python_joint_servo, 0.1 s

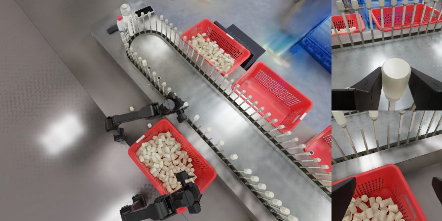R joints 0 83 114 -69 0 0, 355 -235 410, 78 0 -63, 0 -100 -1, 86. L joints -8 93 96 -29 -11 -5, 487 196 360, 91 6 -42, 7 -100 0, 23. Camera 241 -93 1342, 12 29 -95, 93 -36 1
right.servo_j([0.000, 1.453, 1.987, -1.212, 0.002, 0.008])
right.gripper.move(0.086)
left.servo_j([-0.145, 1.615, 1.679, -0.503, -0.192, -0.092])
left.gripper.move(0.023)

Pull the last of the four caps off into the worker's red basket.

left.servo_j([-0.152, 1.641, 1.814, -0.616, -0.196, -0.095])
left.gripper.move(0.000)
